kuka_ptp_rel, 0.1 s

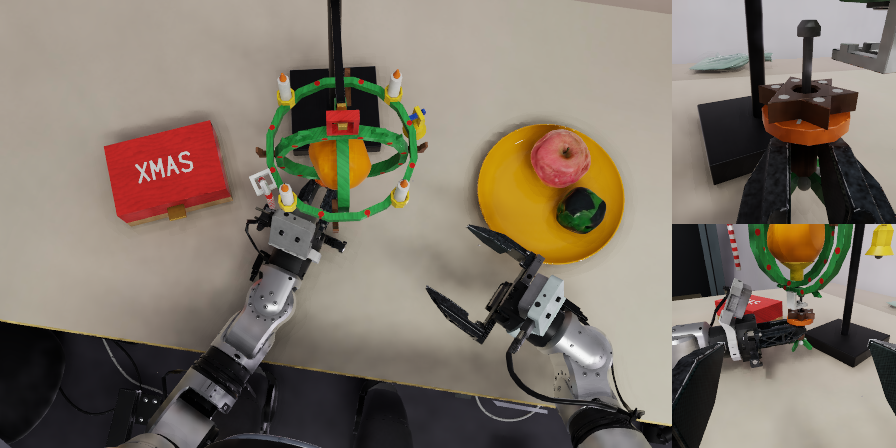R joints -40 -67 69 16 88 -46 56, 287 -124 128, 40 91 13, 91 -40 0, 81. L joints -20 4 -19 17 -5 -13 10, 378 40 59, 97 -23 7, -23 -97 2, 14. Camera 136 -17 828, 23 5 -97, 19 -98 0

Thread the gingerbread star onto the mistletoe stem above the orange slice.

R: PTP_REL {A1 0.06, A2 0.05, A3 0.07, A4 -0.11, A5 -0.10, A6 -0.12, A7 -0.15}
R: GRIP(81.5)
L: PTP_REL {A1 0.12, A2 0.05, A3 0.00, A4 -0.11, A5 -0.02, A6 0.01, A7 -0.04}
L: GRIP(0.0)
